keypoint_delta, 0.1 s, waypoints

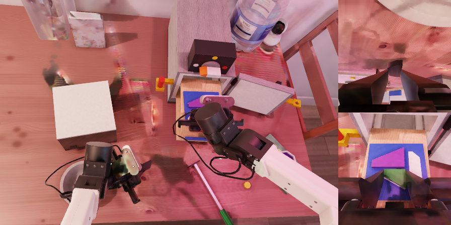R 200 686 304, -3 70 71, 100 0 4, 35. L 31 794 161, 62 72 32, -48 3 88, 20. Camera 847, 14 91 39, 99 -15 0

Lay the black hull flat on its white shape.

R498501500489502499515501499 L502497503506497492494499512
